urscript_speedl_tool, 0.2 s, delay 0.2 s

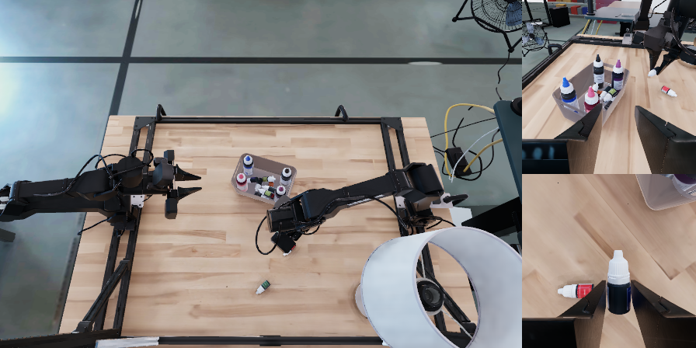R 105 926 245, -10 99 11, 66 -2 75, 20. L -178 813 337, 93 34 15, 16 0 -99, 27. Camera 1006, 0 91 41, 100 0 0

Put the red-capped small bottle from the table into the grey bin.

speedl(in_tool([0.243, 0.073, 0.000, 0.05, -0.02, -0.60]), a=5) # right
rq_move(240) # right
speedl(in_tool([0.000, 0.000, 0.000, 0.00, 0.00, 0.00]), a=5) # left
rq_move(172) # left
